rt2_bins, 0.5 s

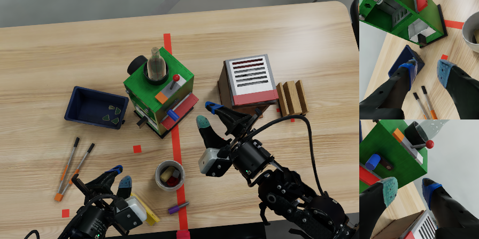R 319 -66 228, 81 57 -13, 44 -44 78, 29. L 222 107 172, 76 -41 -50, -64 -39 -66, 25. Camera 149 0 813, 26 -3 -96, -10 -99 0

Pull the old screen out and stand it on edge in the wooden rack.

0 127 134 95 77 83 116 179 137 137 136 157 77 85 190
